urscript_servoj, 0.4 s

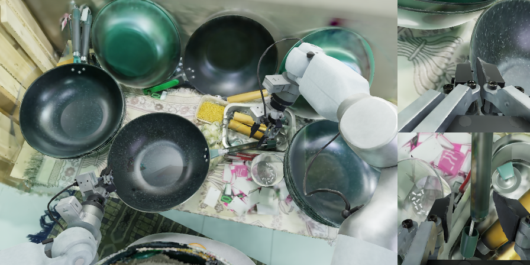R joints -141 -79 61 47 69 24 -81, 496 -125 85, -46 24 -85, 78 57 -26, 41. L joints 110 -22 -18 -135 -68 -27 -49, 326 319 80, 83 14 -54, 34 -90 29, 7. Camera 131 -7 939, 39 7 -92, 19 -98 0
servoj([-2.4541, -1.3743, 1.0648, 0.8220, 1.2046, 0.4196, -1.4221]) # right
rq_move(141) # right
servoj([1.9268, -0.3916, -0.3094, -2.3549, -1.1900, -0.4767, -0.8534]) # left
rq_move(236) # left

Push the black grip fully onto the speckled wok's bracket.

servoj([-2.4929, -1.3764, 1.1087, 0.7600, 1.1882, 0.4165, -1.4553]) # right
rq_move(138) # right
rq_move(255) # left
